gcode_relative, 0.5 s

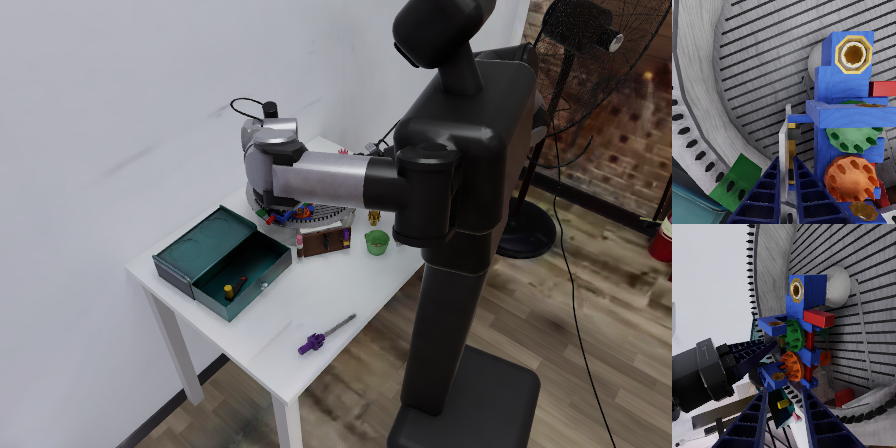R 316 -94 159, 83 33 -46, -41 -19 -89, 29. L 442 -18 110, 10 -25 -96, -92 -39 0, 13. Camera -151 858 1044, 31 -65 -70, -90 -44 1

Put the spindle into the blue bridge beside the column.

T1 G91 G1 X-30.7 Y-21.4 Z-5.0 A3.4 B11.1 C1.5 S29.3
T2 G91 G1 X-2.6 Y6.0 Z22.1 A0.0 B0.0 C-0.1 S11.8
